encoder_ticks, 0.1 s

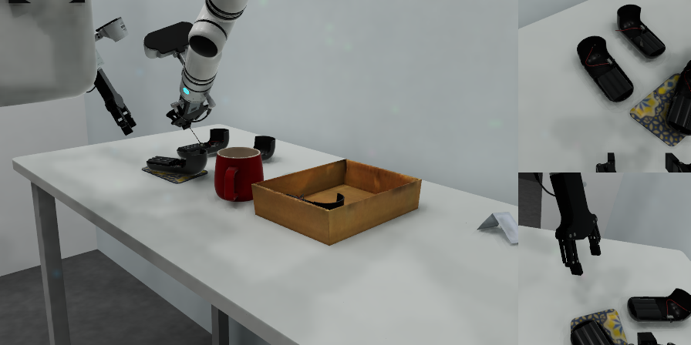R joints 69 110 -165 -60 20 6 38, 388 166 108, 33 71 -62, 94 -18 29, 0. L joints -11 -63 127 88 -85 -36 28, 347 328 85, 37 -28 -88, -60 -80 0, 62. Camera -302 -812 362, 65 71 -29, 74 -68 0
2839,3298,172,1368,2280,2116,2479,0,1923,1329,3494,3046,1085,1634,2370,62

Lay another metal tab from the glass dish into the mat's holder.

2865,3336,143,1435,2270,2043,2469,0,1923,1329,3494,3046,1085,1634,2370,62
